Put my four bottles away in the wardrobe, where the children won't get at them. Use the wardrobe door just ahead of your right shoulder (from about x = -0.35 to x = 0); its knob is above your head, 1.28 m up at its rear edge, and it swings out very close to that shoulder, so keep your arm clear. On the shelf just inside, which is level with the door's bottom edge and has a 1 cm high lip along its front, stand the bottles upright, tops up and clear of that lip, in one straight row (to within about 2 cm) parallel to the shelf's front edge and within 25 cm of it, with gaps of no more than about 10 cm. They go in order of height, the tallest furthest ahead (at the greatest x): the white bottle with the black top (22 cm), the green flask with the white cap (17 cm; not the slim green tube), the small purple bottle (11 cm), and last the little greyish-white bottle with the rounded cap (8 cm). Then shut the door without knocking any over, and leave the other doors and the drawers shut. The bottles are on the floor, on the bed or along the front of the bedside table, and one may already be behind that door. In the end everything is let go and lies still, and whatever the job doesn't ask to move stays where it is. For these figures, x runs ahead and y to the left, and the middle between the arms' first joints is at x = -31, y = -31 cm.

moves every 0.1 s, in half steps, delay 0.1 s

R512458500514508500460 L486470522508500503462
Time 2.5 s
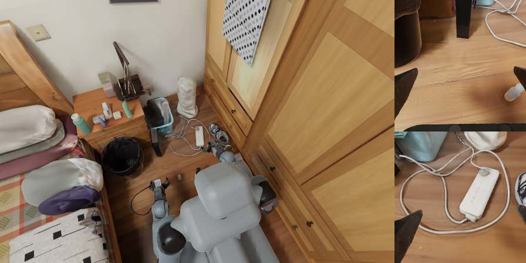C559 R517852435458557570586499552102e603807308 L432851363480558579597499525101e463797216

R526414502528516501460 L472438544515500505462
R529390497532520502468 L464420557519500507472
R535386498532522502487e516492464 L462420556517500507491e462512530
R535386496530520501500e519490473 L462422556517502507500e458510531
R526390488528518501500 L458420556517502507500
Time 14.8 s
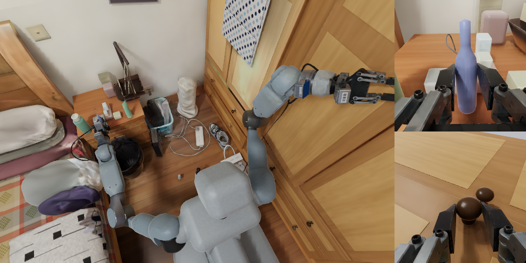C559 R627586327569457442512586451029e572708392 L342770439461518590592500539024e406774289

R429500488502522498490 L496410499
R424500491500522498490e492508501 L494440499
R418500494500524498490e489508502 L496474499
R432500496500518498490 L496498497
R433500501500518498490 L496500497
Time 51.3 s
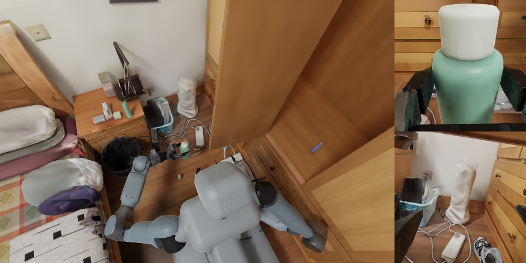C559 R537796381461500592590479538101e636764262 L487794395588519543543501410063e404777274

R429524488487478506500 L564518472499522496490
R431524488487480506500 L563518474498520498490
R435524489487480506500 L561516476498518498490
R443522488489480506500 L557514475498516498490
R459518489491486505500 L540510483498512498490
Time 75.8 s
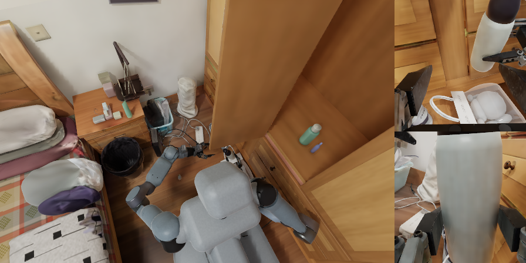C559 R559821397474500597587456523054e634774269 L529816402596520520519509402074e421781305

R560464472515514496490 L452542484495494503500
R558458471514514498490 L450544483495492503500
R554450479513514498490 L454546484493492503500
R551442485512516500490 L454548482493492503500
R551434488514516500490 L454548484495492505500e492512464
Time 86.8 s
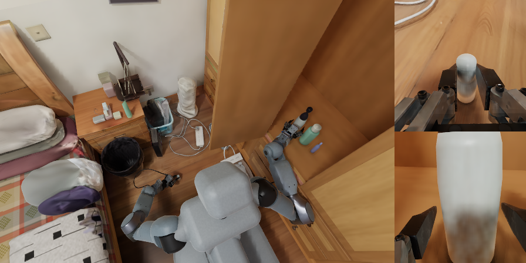C559 R662764424572512568569499427074e635784290 L464893381565551556566499425020e416790274

L502414502
L505392505
L507424505
L509466506e498498487
L506494501e505508493
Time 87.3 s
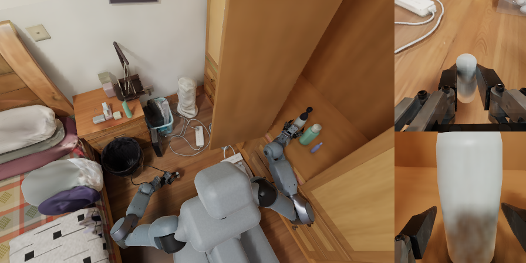C559 R662764424572512568569499427074e635784290 L464877381565551556565500424020e409783267

L502498500
L504498501
L504498501
L504498501
hold
hold
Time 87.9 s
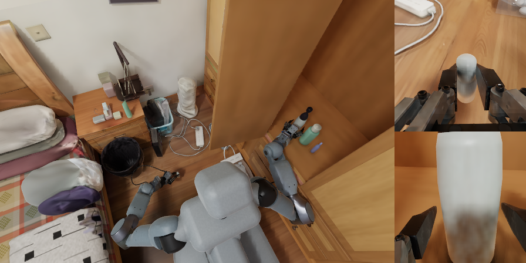C559 R662764424572512568569499427074e635784289 L464877381565550557565500424020e410784267

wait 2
R481496480500496500500 L526486504501502496490
R462492461500494500500 L551470511503506494490
R469488466 L547472510503506494490
R467478468503494494500 L539474511503506496490
R456476462506492491500 L541472511503504496490
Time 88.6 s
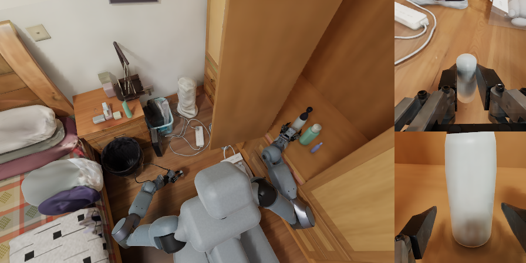C559 R654762418569511571572498430074e633782282 L473873383569547555563498422020e410785268

R454478462508490491500 L547468512503506494490
R455478468511488486500 L551464513503506494490
R461470469514488478500 L554460514505506495490
R471484479507492483500 L545468512505504495490
R474490477507492483500 L545470512503504494490
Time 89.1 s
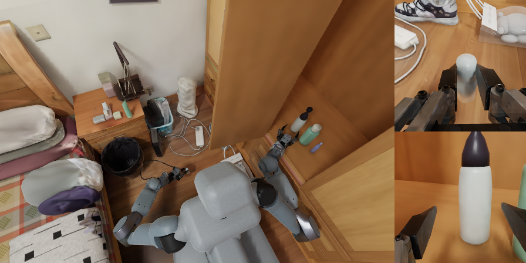C559 R644755410563494577577495436074e632775268 L486864385574542552559498419020e411786270

R468480472512488476500 L549466512503504494490
R477496478507492483500 L542468513505504495490
R468506474503488484493 L543468511503504496490
R449504465506482477493 L549464512503506496490
R462512471501488484495e484462451 L543466511505506495490e515514507
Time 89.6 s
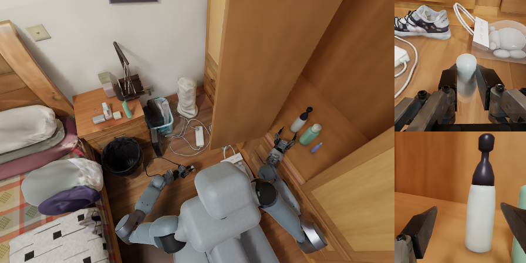C559 R634750402551473582582485445069e631766257 L497857388578538550555497417020e413788272

R462526475496488489500e483466458 L539470509505504495490e515514505
R446522470496484485500 L543470509503502494490
R447530468494484487500 L551464509503504494490
R448536475493484491500 L551462509503506496490
R445542480491482492500 L551462511503506496490
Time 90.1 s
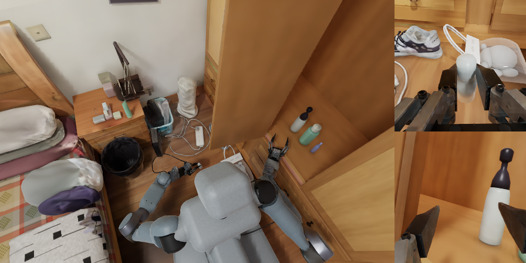C559 R623754396538471588586476455068e629756248 L508850389581534548552497415020e416790275

R448544483489484492500 L551462513505504495490
R450548485489484494500 L549462511505504495490
R447552487489484496500 L549462509503504494490
R451552489489486496500 L549462511503504496490
R451552491489486496500e515486509 L549462509505504497490
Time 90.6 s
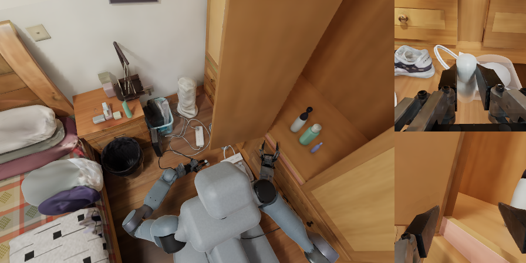C559 R608766392521477595590467472068e630748245 L522840392584529545548497412020e420792279

R450554493488484498500e516488511 L551460509505506495490e524514516
R452552494488486498500 L549464509503506494490e524514516
R452552494488486498500 L549462511503504494490
R450556495488484498500 L549462509503504496490
R454554496490486498500 L547460508505504497490
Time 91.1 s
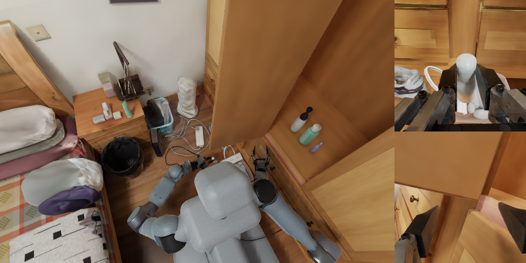C559 R597777391509485598592464486068e632747247 L534832393587524542544497410020e425795283

R454554496488486498500 L547462508505504497490
R450556497488486498500 L550462507503504496490
R452552498488486498500 L550462507505504497490
R452552498488486500500 L550462507505504495490
R452554498488486500500 L550462507503504496490
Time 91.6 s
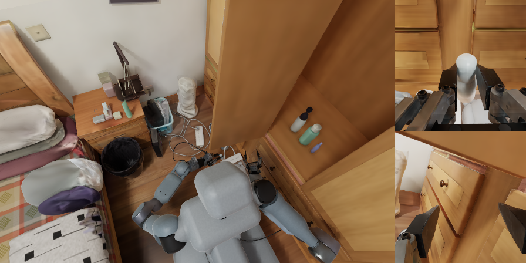C559 R583792390495496600592462503068e635749251 L548821395590519539540499408020e430797289

R454552498488488498500 L547464508503502496490
R454552498488488498500 L525476506
R450554497488486500500 L508494501
R452552498488486500500
R452552498488486498500 L497502504
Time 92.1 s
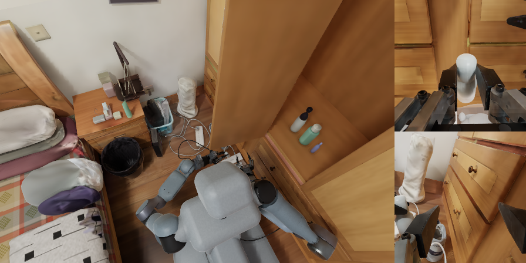C559 R571805389483507598591462518068e637754256 L554816396591517539539499408020e433798292

R452552498488486498500
R456550496488488500500
R474530500494494501500
R478524500494494499500
R476526498494492499500
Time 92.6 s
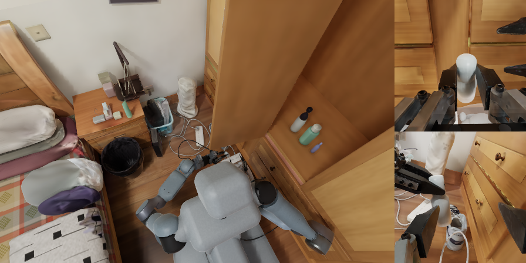C559 R562815388475515596589464529068e638759260 L554816396591517539539499408020e433797292

R478524498494494499500
R482522499496496499500
R484516499496496499500
R488514500
R490512500498496500500
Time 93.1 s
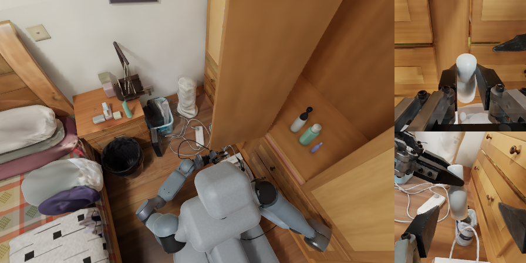C559 R557819388471519594587464534068e638761262 L554817396591517539539499408020e433797292

R488514500496496499500
R490514500
R490510498498496500500
R494506499
Re495502495 Le493494505
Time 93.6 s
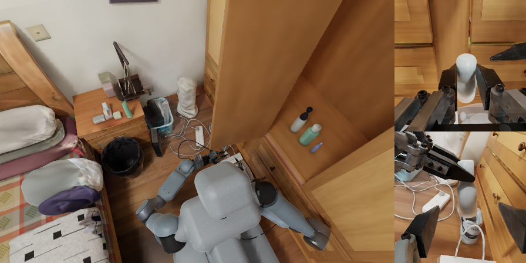C559 R555821387469521593586465537068e638762263 L554817396591517539539499408019e433797293

Re493504493 Le493494505
R504500503
R505498505
R505498505
R506500503
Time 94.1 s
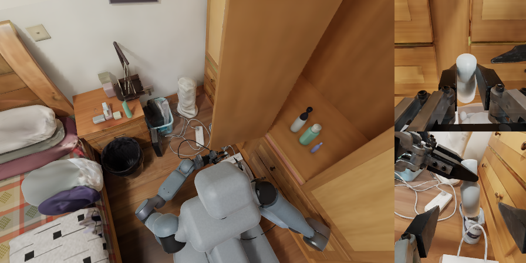C559 R555822387468521592586465538068e638762263 L553817396591517539539500408019e432797293

hold
hold
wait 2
R491504529
R482508558498502498500
R483500550
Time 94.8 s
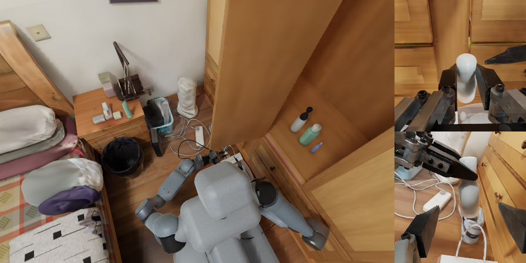C559 R554823393470523593586464537068e637765265 L554817396591517539539499408019e432797293

R485498530
R486508522
R488508512500498502460
R490504500500498502460
R493506495498500500460
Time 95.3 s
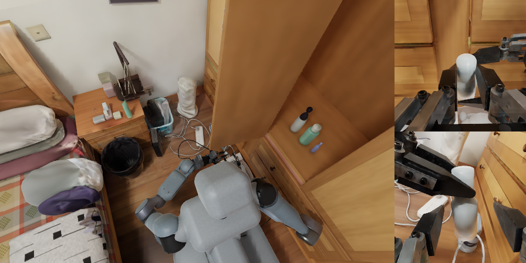C559 R553823398470521593586464536038e635772269 L554817396591517539539499408019e432797293

R492504497498500500462
R498502500500500502473
R498502500500500502474
R500502498500500500474
hold
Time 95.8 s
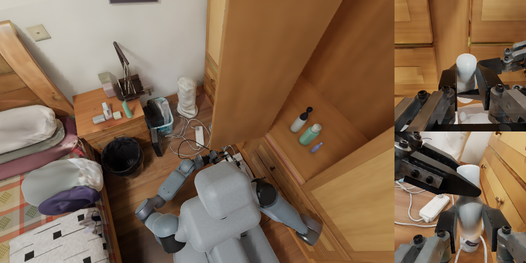C559 R552823398469522593586464537027e635772269 L554817396591517539539499408019e432797293

L498500500500500500529
L498500500500500500529
L485498491500500500524
L474496483500500500507
R519478495506508501490 L464488486500502498500
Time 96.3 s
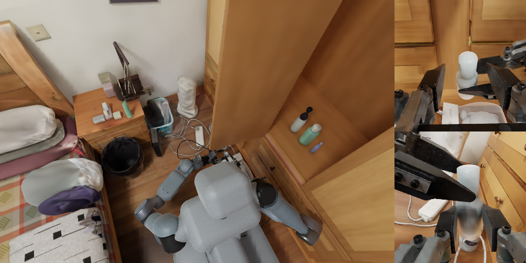C559 R552824398470522593586464536027e635771267 L550817395590517539540500408046e430796292

R540456493512518500490 L462480487
R546448492514522500490 L461480493500502498500
R550446494514520500490 L461472501501504496500
R554444493514522500490 L464466508503506494500
R556444493514522500490 L461466516503504496500
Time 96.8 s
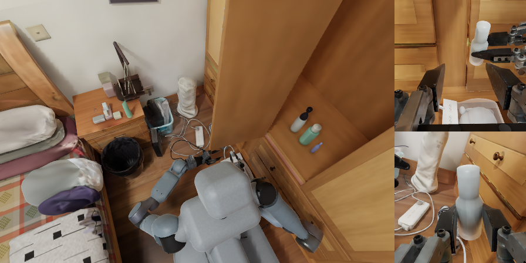C559 R562814396484512598590461520027e632769261 L542812393592515536537499407046e425793289

R563432491518526501490 L456456519503504496460
R577420489520530499490 L452442522505506495460
R581414488522532502490 L455432527505508495465
R581412490522532500490 L461430526505508495485
R581412490522532500490 L470424521505508497500
